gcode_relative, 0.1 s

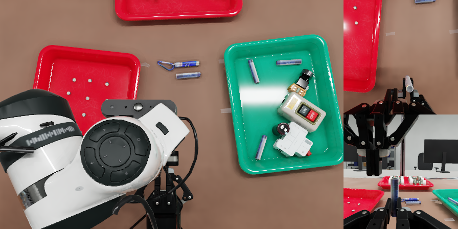R 309 15 109, 100 -1 -1, -1 -100 1, 12. L 313 45 171, 0 0 -100, -2 -100 0, 8. Camera 307 -18 865, 14 2 -99, -2 -100 -2

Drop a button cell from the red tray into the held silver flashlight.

T1 G91 G1 X-0.1 Y-0.5 Z0.1 A0.0 B0.0 C0.0 S0.3
T2 G91 G1 X0.0 Y-6.6 Z0.2 A0.0 B0.0 C0.0 S0.1
